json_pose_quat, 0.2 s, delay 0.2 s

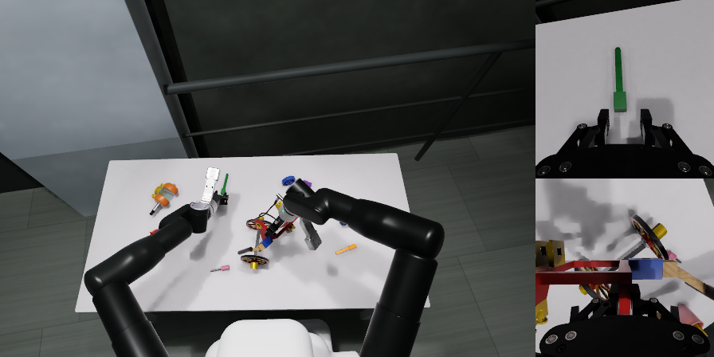R 418 -36 186, -6 33 -94, -68 68 28, 12. L 616 151 64, 65 -19 -73, -26 -96 1, 29. Camera 50 -2 1277, 46 -3 -89, -6 -100 0
{"right": {"position": [0.418, -0.036, 0.186], "rotation": [0.030, -0.365, 0.916, 0.166], "gripper": 0.012}, "left": {"position": [0.616, 0.151, 0.064], "rotation": [0.053, 0.923, -0.121, 0.360], "gripper": 0.029}}

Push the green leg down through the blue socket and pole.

{"right": {"position": [0.417, -0.036, 0.185], "rotation": [0.029, -0.365, 0.916, 0.166], "gripper": 0.000}, "left": {"position": [0.623, 0.153, 0.050], "rotation": [0.040, 0.925, -0.102, 0.365], "gripper": 0.030}}
